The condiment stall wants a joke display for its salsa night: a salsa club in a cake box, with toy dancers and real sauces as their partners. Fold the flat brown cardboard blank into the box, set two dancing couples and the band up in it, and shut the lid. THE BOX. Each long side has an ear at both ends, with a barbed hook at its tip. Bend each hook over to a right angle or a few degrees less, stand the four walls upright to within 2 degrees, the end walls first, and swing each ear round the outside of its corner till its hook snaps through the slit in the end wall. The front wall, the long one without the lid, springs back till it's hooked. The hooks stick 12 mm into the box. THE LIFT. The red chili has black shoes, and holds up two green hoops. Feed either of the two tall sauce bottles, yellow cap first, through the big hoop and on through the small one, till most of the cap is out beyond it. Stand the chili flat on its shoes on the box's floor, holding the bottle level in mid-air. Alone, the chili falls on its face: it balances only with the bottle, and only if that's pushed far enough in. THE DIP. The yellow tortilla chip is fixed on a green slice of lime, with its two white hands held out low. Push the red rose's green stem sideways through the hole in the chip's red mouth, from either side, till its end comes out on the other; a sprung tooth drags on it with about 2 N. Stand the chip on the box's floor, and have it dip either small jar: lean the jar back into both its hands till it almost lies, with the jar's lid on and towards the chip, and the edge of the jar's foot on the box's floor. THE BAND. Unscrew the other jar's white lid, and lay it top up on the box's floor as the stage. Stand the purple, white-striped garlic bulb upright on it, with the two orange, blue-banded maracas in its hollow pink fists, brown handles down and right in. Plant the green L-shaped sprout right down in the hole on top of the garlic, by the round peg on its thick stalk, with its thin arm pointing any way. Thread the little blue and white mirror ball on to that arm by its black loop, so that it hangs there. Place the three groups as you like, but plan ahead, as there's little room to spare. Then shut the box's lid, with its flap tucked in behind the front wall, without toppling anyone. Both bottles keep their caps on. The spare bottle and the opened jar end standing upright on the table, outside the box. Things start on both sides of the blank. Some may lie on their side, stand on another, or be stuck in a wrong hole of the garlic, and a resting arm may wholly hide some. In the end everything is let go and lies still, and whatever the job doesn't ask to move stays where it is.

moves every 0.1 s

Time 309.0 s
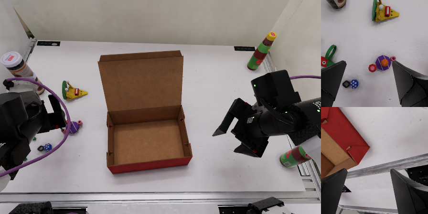C559 R554633304480594529578533447076 L418644329486554583598496520084

R505503491493509509500 L480492530518509503500
R505503491492509510500 L479490532519509504500
R509502491492512511500 L471491534521508504500
R506503491493510509500 L476492527518507504500
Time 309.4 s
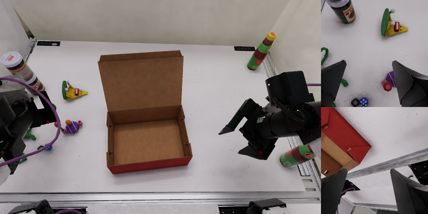C559 R558632304478593528569536437076 L409645336485545588598495519084

R504502490493510510506 L477489528520508505500
R503502489493510510506 L476485529522509506500
R507501490492513511505 L468486532524508506500
R504502491493510509500 L475488524519507506500
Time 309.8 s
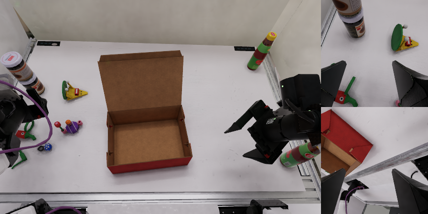C559 R561631302476593528559537429081 L399646343485534593598493518084

R502501490493510510500 L478483525521508507500
R501500489494511510500 L477479526523508508500
R503500489494513510500 L471482526523507508500
R501500490494511509500 L475484521520506507500
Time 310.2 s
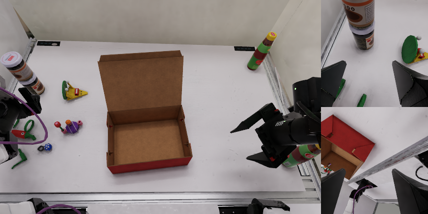C559 R564630301474592529548538421081 L391649348486523596598493516084

R499502491494509508500 L482474522520506508500
R497502493495508507500 L486467523520506508500
R498502493496508507500 L487471521518505507500
R498502494497508506500 L488480516514505506500
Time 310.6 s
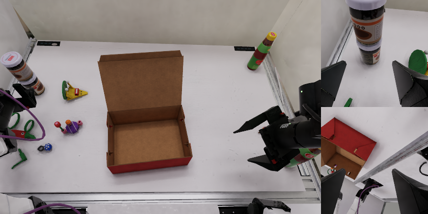C559 R565629299474592530540538417081 L385645355487511598599495514084

R498503494496507506500 L490484512512504505500
R496504495496505506500 L494485508510504505500
R496505496496504505500 L497485508508504504500
R496505497497504505500 L499487508507504504500
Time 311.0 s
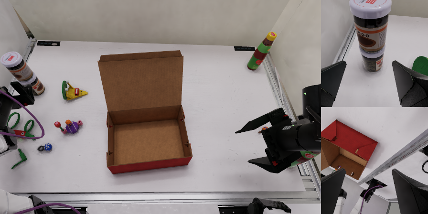C559 R565629299475592531536538415081 L383644358487506599599496513084

R495504496497504504500 L500489509506504503500
R496505496498503504500 L501492510505504503500
R496505497498503503500 L502494508504504502500
R497506497497502503500 L502493506504503502500
